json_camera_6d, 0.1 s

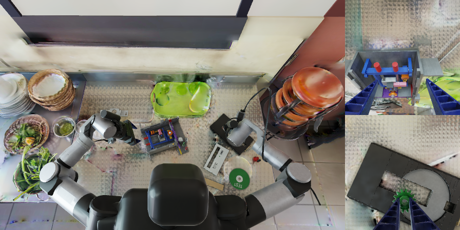R 355 91 1165, 16 -2 99, 93 33 -15, 16. L -199 112 1122, 36 26 90, -34 -86 38, 77. Camera 1171, 2 -41 -91
{"right": {"position": [0.355, 0.091, 1.165], "rotation": [0.326, -0.943, -0.068, 0.931, 0.332, -0.149], "gripper": 0.016}, "left": {"position": [-0.199, 0.112, 1.122], "rotation": [-0.868, 0.445, 0.222, -0.342, -0.858, 0.385], "gripper": 0.077}}

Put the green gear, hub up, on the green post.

{"right": {"position": [0.294, 0.100, 1.149], "rotation": [0.203, -0.978, -0.046, 0.975, 0.206, -0.082], "gripper": 0.000}, "left": {"position": [-0.199, 0.112, 1.122], "rotation": [-0.867, 0.446, 0.220, -0.343, -0.856, 0.386], "gripper": 0.079}}
